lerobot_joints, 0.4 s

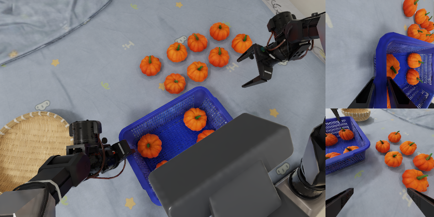R joints -26 104 -67 31 39 -83, 347 -390 120, 27 42 -87, 86 -51 2, 94. L joints -29 112 -73 20 -20 -26, 324 72 90, -3 -54 -84, -3 -84 54, 17. Camera 176 46 747, 31 -20 -93, -54 -84 0
{"right_j1.pos": -26.4, "right_j2.pos": 103.7, "right_j3.pos": -67.0, "right_j4.pos": 31.1, "right_j5.pos": 38.9, "right_j6.pos": -82.9, "right_grip.pos": 99, "left_j1.pos": -29.1, "left_j2.pos": 111.9, "left_j3.pos": -72.9, "left_j4.pos": 19.7, "left_j5.pos": -20.1, "left_j6.pos": -25.9, "left_grip.pos": 18}

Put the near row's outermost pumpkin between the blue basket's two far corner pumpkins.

{"right_j1.pos": -32.2, "right_j2.pos": 111.6, "right_j3.pos": -77.6, "right_j4.pos": 31.2, "right_j5.pos": 40.8, "right_j6.pos": -75.5, "right_grip.pos": 100, "left_j1.pos": -29.1, "left_j2.pos": 111.9, "left_j3.pos": -72.9, "left_j4.pos": 19.7, "left_j5.pos": -20.1, "left_j6.pos": -25.9, "left_grip.pos": 0}
